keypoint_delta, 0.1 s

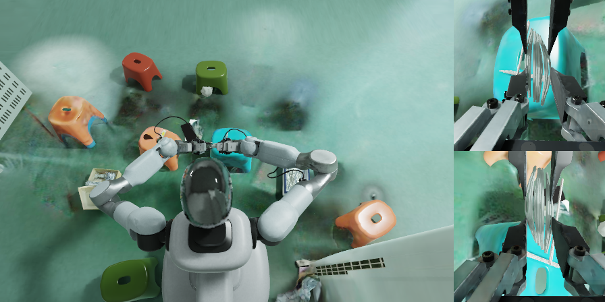R -46 1276 694, -58 71 40, -2 -50 86, 22. L -76 1274 691, 70 61 37, 1 50 -86, 21. Camera 1678, 1 89 46, 100 -1 0

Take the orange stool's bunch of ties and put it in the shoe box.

R500500500500497504500503496 L500500500500512480500488520
